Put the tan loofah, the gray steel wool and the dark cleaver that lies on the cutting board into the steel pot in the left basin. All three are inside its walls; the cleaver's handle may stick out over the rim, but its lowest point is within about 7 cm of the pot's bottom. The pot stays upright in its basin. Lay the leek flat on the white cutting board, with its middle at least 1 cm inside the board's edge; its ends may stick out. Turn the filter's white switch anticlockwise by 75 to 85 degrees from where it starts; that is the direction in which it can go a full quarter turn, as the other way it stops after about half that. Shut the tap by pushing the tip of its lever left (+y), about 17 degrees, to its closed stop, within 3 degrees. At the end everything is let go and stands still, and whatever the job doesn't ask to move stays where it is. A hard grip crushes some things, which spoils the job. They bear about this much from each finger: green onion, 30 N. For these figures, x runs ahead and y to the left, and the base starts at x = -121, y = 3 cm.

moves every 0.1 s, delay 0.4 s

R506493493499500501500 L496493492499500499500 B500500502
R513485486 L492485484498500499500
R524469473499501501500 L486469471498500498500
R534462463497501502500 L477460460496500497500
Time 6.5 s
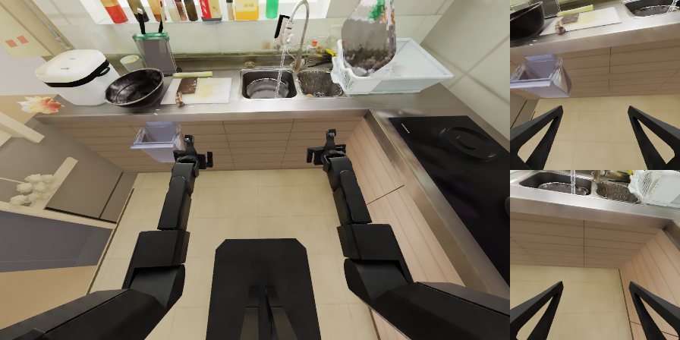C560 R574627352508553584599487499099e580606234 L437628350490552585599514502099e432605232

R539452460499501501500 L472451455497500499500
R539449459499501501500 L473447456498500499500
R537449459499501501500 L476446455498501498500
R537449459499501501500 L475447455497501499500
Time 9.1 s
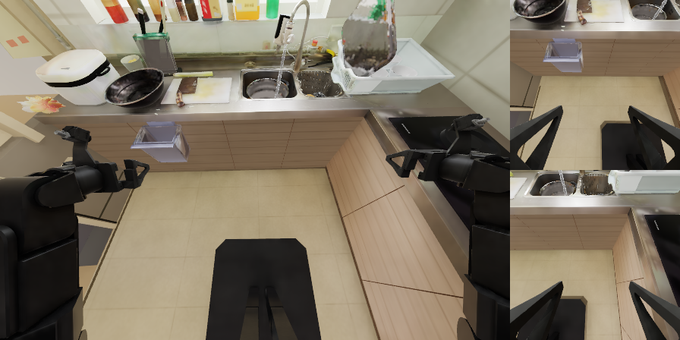C560 R607584308500569573600500500099e612587203 L413584304500571571600500500099e403587201

B520501500
B520501500
B520502500
B520502500
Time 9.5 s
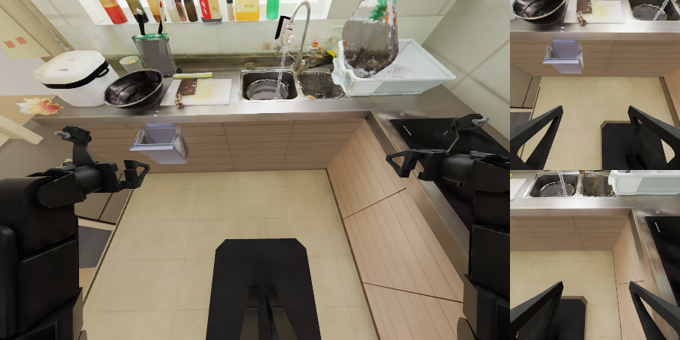C560 R606583310499569573600500501099e613587205 L413583304499571571600500502099e403587201

B521502500
B521502500
B521502501
B521502501
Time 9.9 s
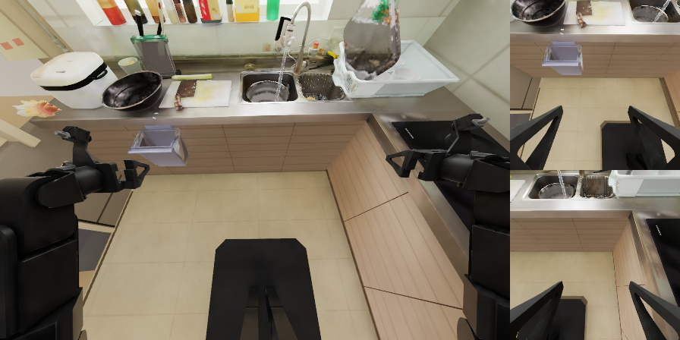C560 R605585310499569573600500501099e612588205 L412585303499571571600500502099e403589200

B521502500
B520502500
B520502500
B520502500
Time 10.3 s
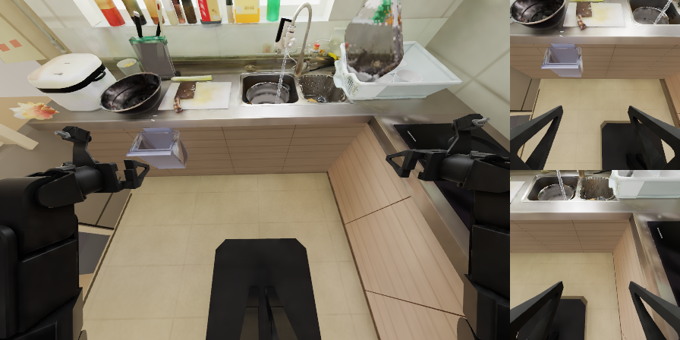C560 R604584308499569573600500501099e611587203 L411583302499571571600500501099e401587199

B520502500
B521502500
B521502500
B521502500
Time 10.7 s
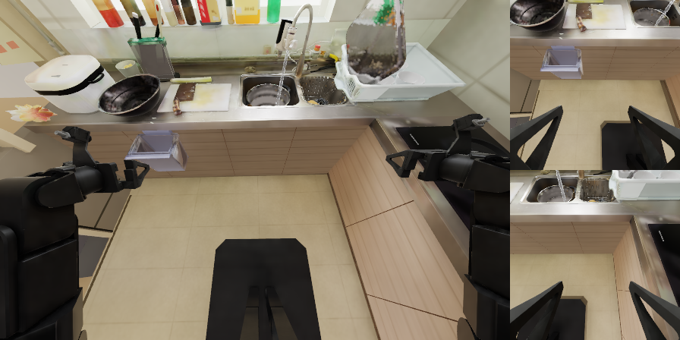C560 R604584309499569573600500502099e612587204 L411584302499571571600500502099e402587199

B521502500
B520502501
B520502500
B520502500
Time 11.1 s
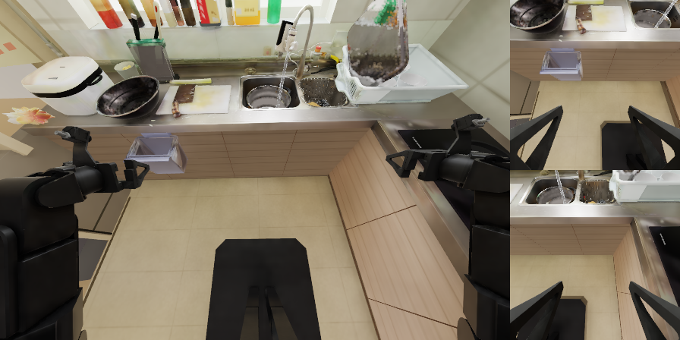C560 R602588311499569573600500502099e609591206 L408588304499571571600500502099e399592201

B520502500
B520502500
B521502500
B521502501
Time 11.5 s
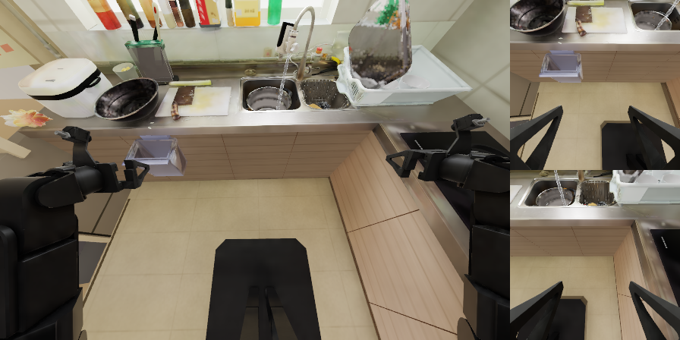C560 R608587308499569573600500501099e615590203 L415587301499571571600500502099e406590198

B521502500
B521502500
B520502500
B520502500
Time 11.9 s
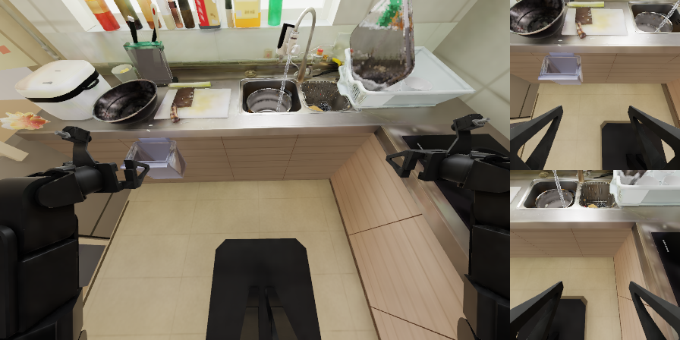C560 R605587308499569573600500501099e611590203 L411587301499571571600500501099e402590198

B520502500
B520502501
B521502500
B521502500
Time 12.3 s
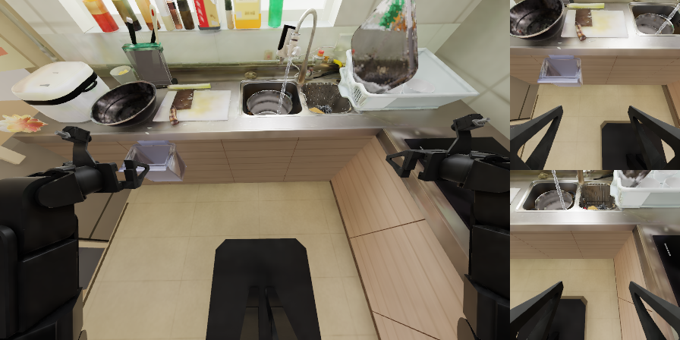C559 R602582311499569573600500501099e608585206 L408582305499571571600500501099e399585202

B521502500
B521502500
B520502500
B520502500
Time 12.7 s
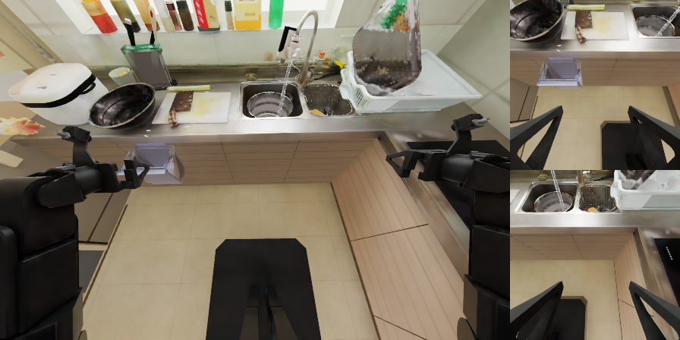C560 R604586310499569573600500501099e611589205 L411586304499571571600500501099e401589201

B520502500
B520502501
B521502501
B521502500
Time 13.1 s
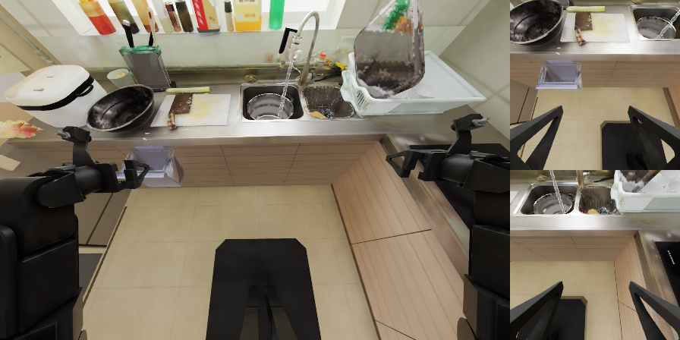C559 R606583312498569573600500502099e614586207 L412583304498571571600500503099e404587200

B521502500
B521502500
B520502500
B520502500
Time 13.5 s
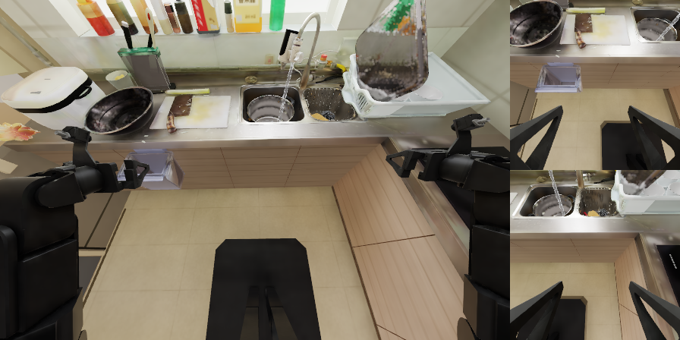C560 R604585307500569573600500500099e609588202 L410585303500571571600500500099e400588200

B520502500
B520502500
B520502500
B521502500
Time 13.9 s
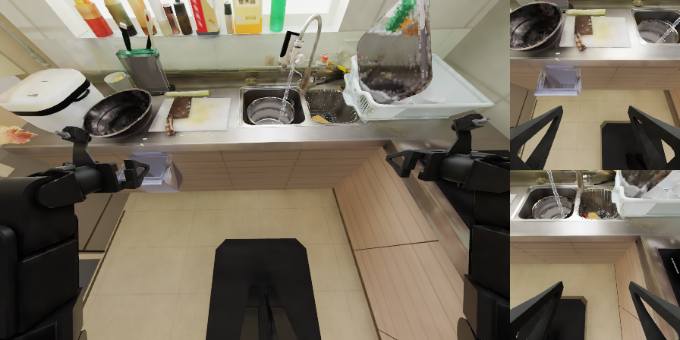C560 R606584310499569573600500502099e613588205 L413584303499571571600500502099e404588200

B521502500
B521502501
B521502501
B520502500
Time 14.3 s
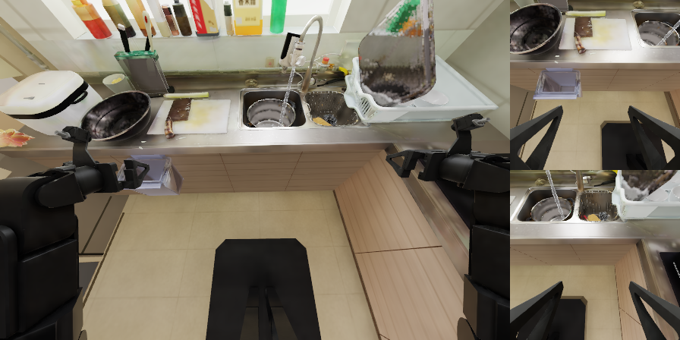C559 R603588309499569573600500501099e609591204 L409588303499571571600500501099e400591200

B520502500
B520502500
B520502500
B521502500
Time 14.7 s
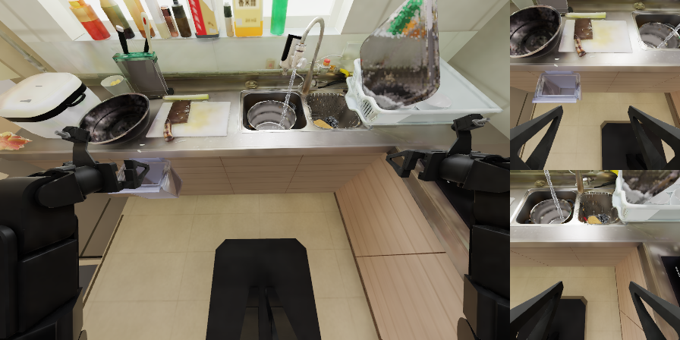C560 R606584309498569573600500502099e614588204 L412584301498571571600500502099e404588198

B521502500
B521502500
B521502500
B520502501
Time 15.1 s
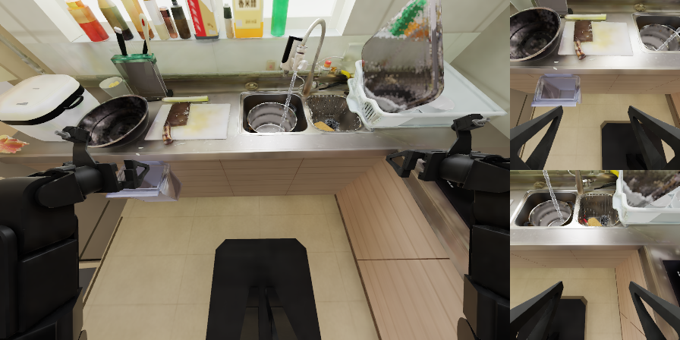C560 R605582310498569573600500503099e613586205 L412582301498571571600500503099e404586198

B520502501
B520502500
B520502500
B520502500
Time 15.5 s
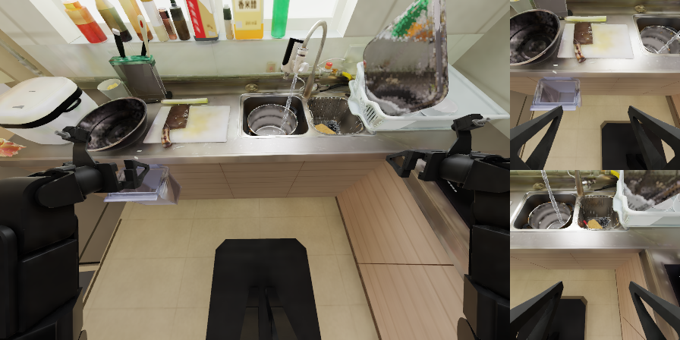C560 R607583309499569573600500502099e614586204 L414583302499571571600500502099e405587199

B521502500
B521502500
B521502500
B521502500
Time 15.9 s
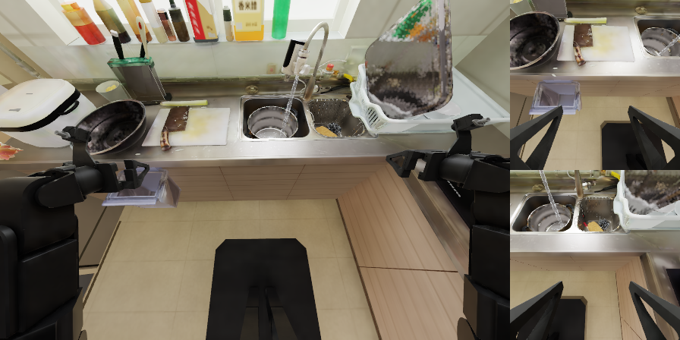C560 R602588309499569573600500502099e609591204 L408588302499571571600500502099e399591199

B520502500
B520502501
B520502501
B520502500
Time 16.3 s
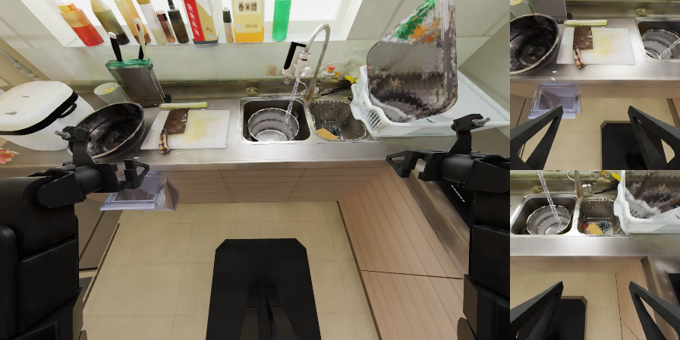C560 R603586308500569573600500500099e609589202 L410586303500571571600500500099e399589200

B521502500
B521502500
B521502500
B521502500
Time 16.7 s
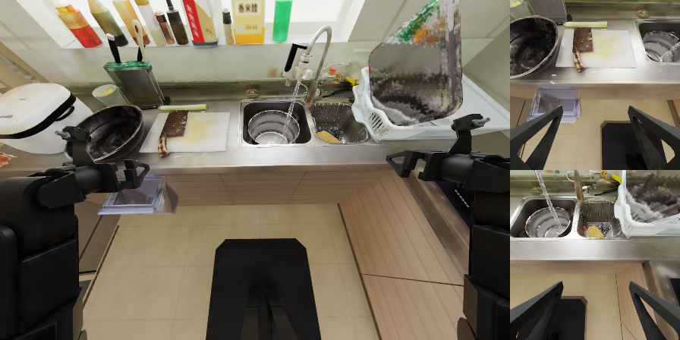C560 R605583307499569573600500501099e612586201 L412583300499571571600500501099e402586197

B520502500
B520502500
B520502500
B520502501
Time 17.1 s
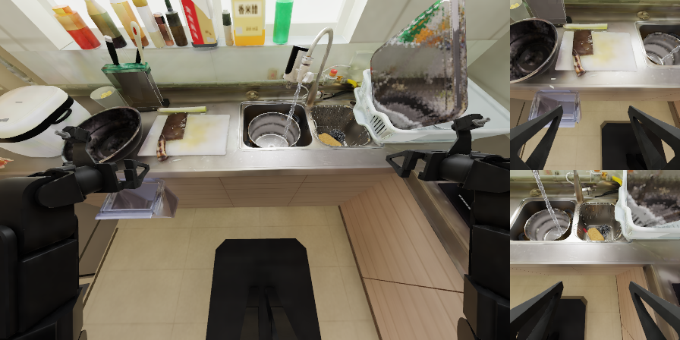C560 R604589311498569573600500502099e612592206 L410589302498571571600500503099e402592199

B521502500
B521502500
B521502500
B521502500
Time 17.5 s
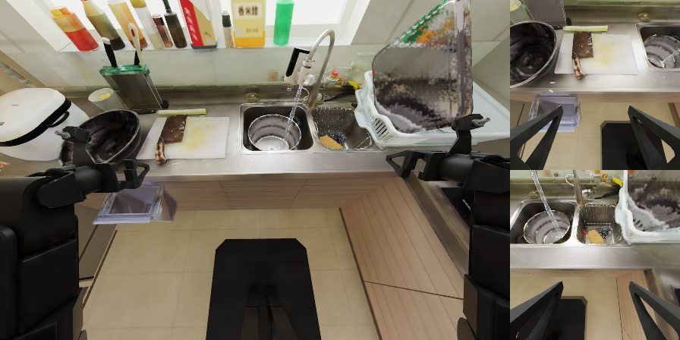C559 R607583309499569573600500501099e613587204 L413583303499571571600500501099e404587200

B520502501
B520502501
B520502500
B520502500
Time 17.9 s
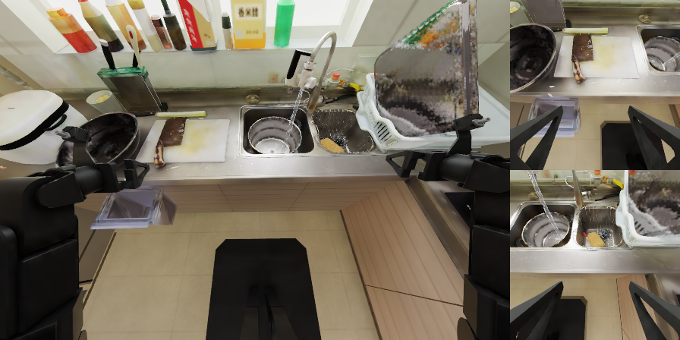C560 R609587306498569573600500502099e617590201 L416587298498571571600500502099e408591194

B520502500
B521502500
B521502500
B521502500
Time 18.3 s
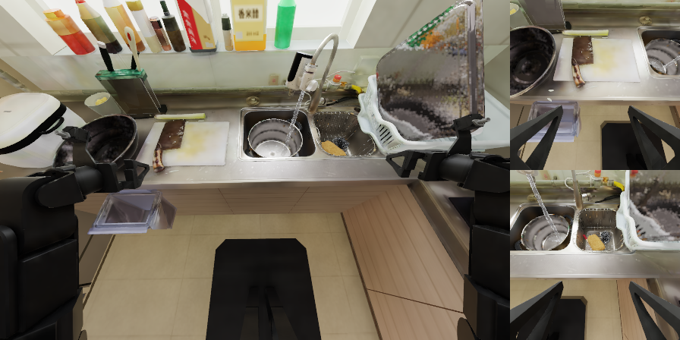C560 R604583311499569573600500502099e611586205 L410582303499571571600500502099e401586200

B521502500
B520502500
B520502500
B520502501
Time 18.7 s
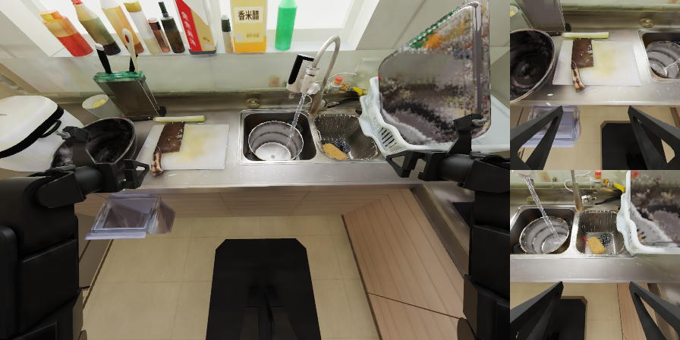C560 R604586310499569573600500502099e611589205 L411586303499571571600500502099e402589200

B520502501
B520502500
B521502500
B521502500
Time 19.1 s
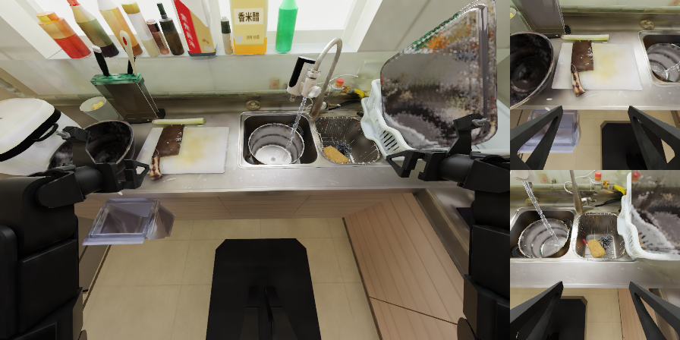C560 R606585307499569573600500501099e612588202 L412584300499571571600500501099e403588197

B521502500
B521502500
B520502500
B520502500
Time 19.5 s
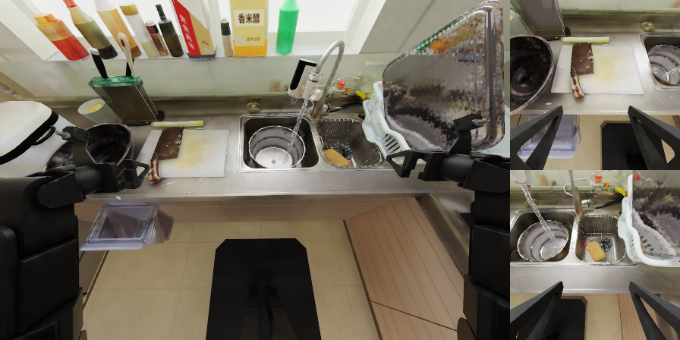C560 R604585308499569573600500501099e611588202 L411585301499571571600500502099e401588198

B520501500
B520501500
B521502500
B521502501
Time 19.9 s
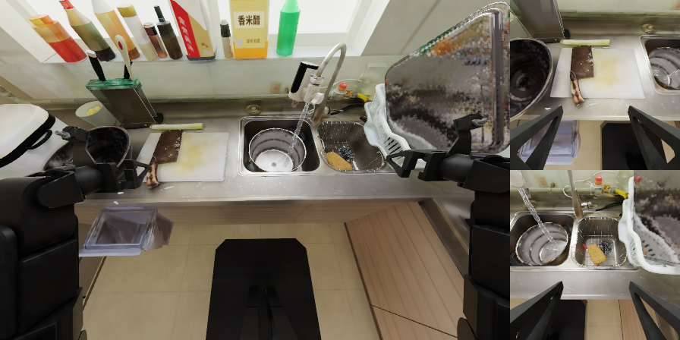C560 R603585310499569573600500501099e610588204 L409585303499571571600500502099e400588200

B521502500
B521502500
B520502500
B520502500
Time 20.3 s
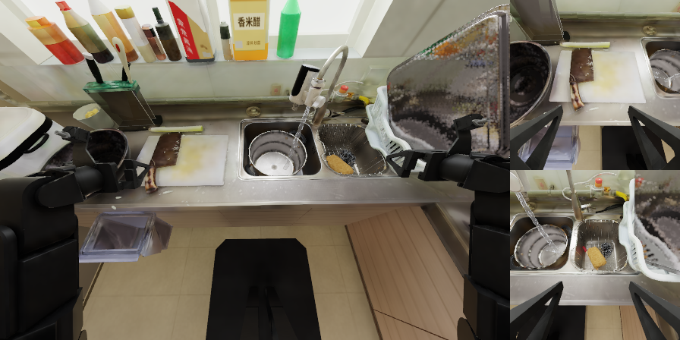C561 R608584309498569573600500503099e616587204 L415584300498571571600500503099e407588196

B520502500
B520502500
B521502500
B521502501
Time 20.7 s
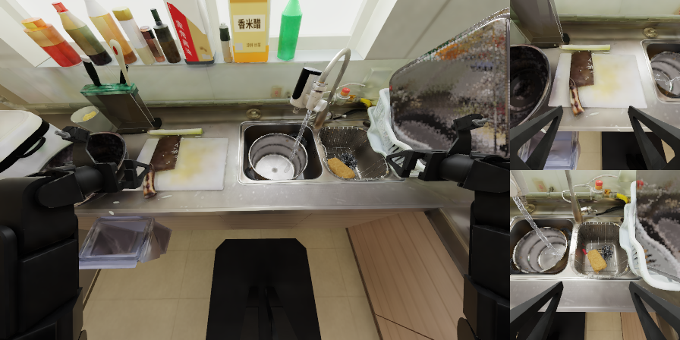C560 R604585308499569573600500501099e611588203 L411585302499571571600500501099e401589199

B521502501
B516502500
B510502500
B506501500
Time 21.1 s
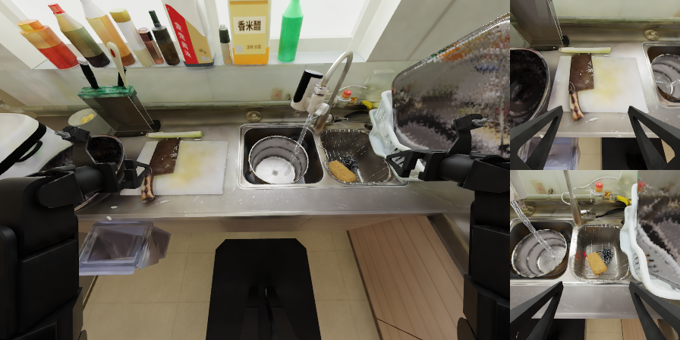C560 R610583307499569573600500501099e617586202 L417583300499571571600500502099e407587197

hold
hold
hold
hold
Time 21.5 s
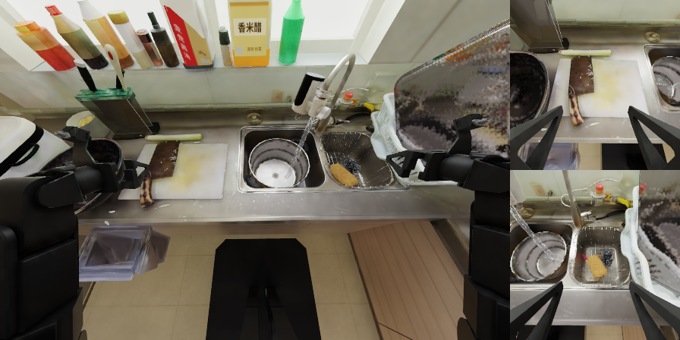C560 R606585309499569573600500501099e613589204 L412585302499571571600500502099e403589199

R500507500e500507499 L500507500e499507500
R500514500e500514499 L500514500e499514500
R500521500e500520499 L500521500e500520500
R500526500e500526499 L500527500e500526500
R499531499e500530500 L500531500e500530500
R500535499e500534500 L500535500e500534500
R500538499e501538500 L500539500e499538500
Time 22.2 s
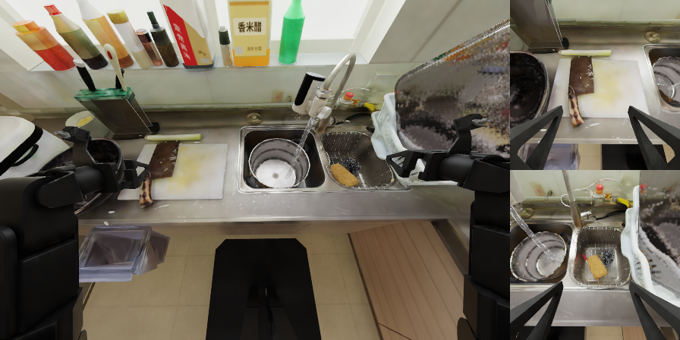C560 R606585309499569573600500501099e613589204 L412585302499571571600500502099e403589199

R500540500e501542502 L500543498e498541501
R501542500e504544503 L498545498e496543501
R501542500e507546504 L498546497497499498500e493546503
R501543499e509548505 L498545498e491549505
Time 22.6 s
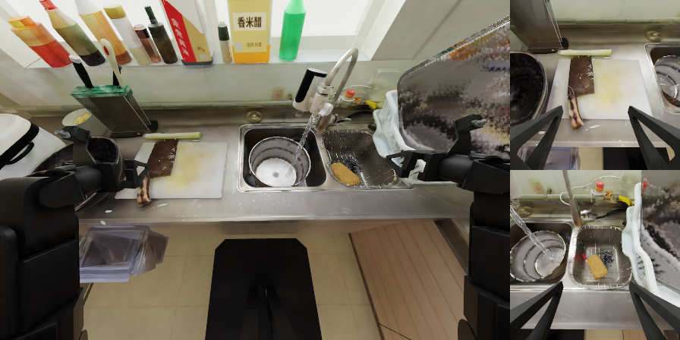C560 R607586309499568573600500502099e614588203 L414585303499569572600501501099e405589199

R500542499e511551506 L498546498e488551506
R500537499e514548507 L498540498e486548507
R500531499e516545509 L499534497e483545509
R500526500e517542510 L500529498e483543509
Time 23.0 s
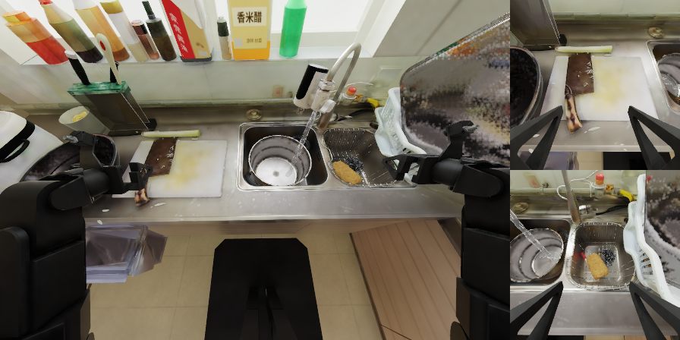C560 R605589309499568574600500501099e608590202 L411588304499569572600500500099e404590198

R500524501e517540510 L500527498e483541509
R499522501e516539510 L500525499e484539509
R499520502e516537510 L501523500e484538509
R498518502e516535510 L501521500e484536509
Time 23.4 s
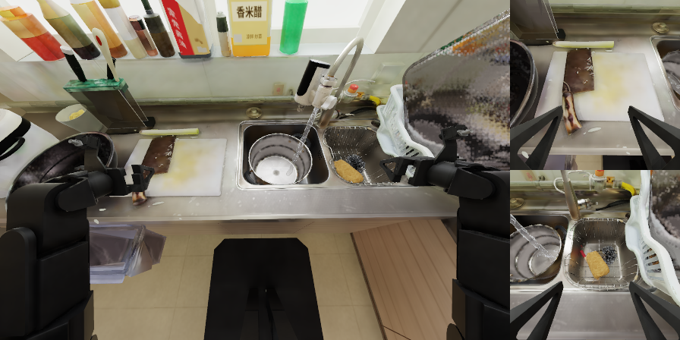C560 R606591310499568573600500501099e609590202 L412590304499570572600500502099e407590198

R498517503e514534509 L501520500e485534508
R497517503e513533509 L501520501e487533508
R498517503e512532508 L501520501e488532508
R497516503e510531508 L501519502e490531507
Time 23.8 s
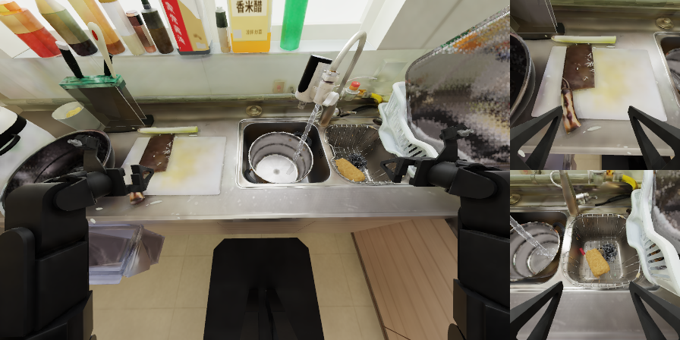C560 R609591308500569572600501499099e611590201 L415590304500571570600499502099e408590200

R498516503e509530508 L501518502e491530507
R498515504e508528507 L501518503e492528507
R499514504e507527507 L501518503e493527506
R498514505e506526507 L501518503e495526505
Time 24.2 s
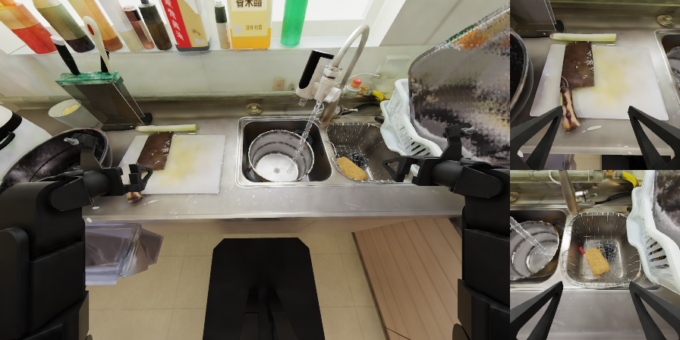C560 R606592307499570572600500501099e611592201 L412592300499572570600499503099e406592196

R498513505e504525507 L501517503e496524504
R498512505e503522506 L501517502e497522503
R498511505e502520505 L501515502e498519502
R499509505e502517505 L501513502e499516502
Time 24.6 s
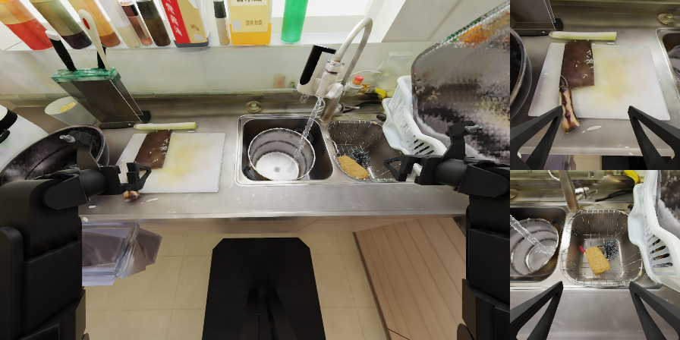C560 R602586310499570571600501500099e608586204 L408585304499572570600499503099e400586200

R498506504e501514505 L501510502e499513502
R498503504e501511505 L501507502e499511502
R499501503e502508505 L500505501e498507502
R499499504 L500503502
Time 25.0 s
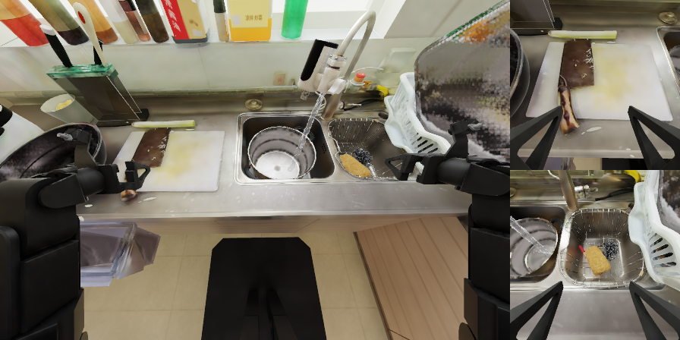C560 R605589307500570571600500500099e611589202 L411588302499571570600499502099e403590199

R499498504 L500502501
R500497504
R500497504
R500497504
